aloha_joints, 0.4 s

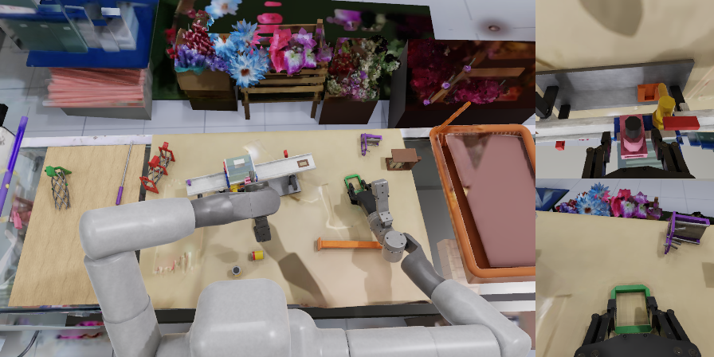R joints 41 89 -78 -112 79 -11 -14, 485 -346 33, 91 19 -38, 21 -98 2, 36. L joints -134 6 125 -100 -16 5 -61, 443 -2 134, 45 9 -89, -20 98 0, 49. Camera 41 -40 1125, 40 -1 -92, -3 -100 -1
[-2.346, 0.105, 2.173, -1.751, -0.282, 0.089, -1.073, 0.68, 0.715, 1.553, -1.365, -1.952, 1.386, -0.194, -0.242, 0.49]

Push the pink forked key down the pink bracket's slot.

[-2.371, 0.109, 2.157, -1.760, -0.302, 0.083, -1.100, 0.70, 0.715, 1.553, -1.365, -1.952, 1.386, -0.194, -0.242, 0.50]
